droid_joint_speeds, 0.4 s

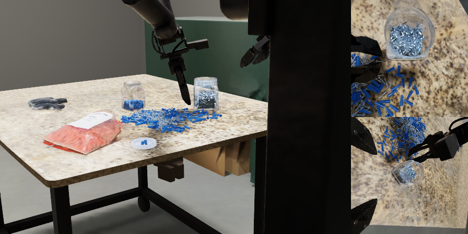R joints 49 -23 -9 -145 -14 49 11, 263 -245 152, 60 23 -76, 35 -94 0, 95. L joints -61 2 -103 -55 5 17 -51, 400 -96 34, -11 -24 -96, -83 55 -4, 15. Camera -880 826 382, 80 -54 -25, -56 -83 -2

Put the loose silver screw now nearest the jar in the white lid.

[0.00, 0.00, 0.00, 0.00, 0.00, 0.00, 0.00, 0.00, 0.31, -0.02, 0.49, 0.13, -0.60, -0.07, -0.18, 0.83]
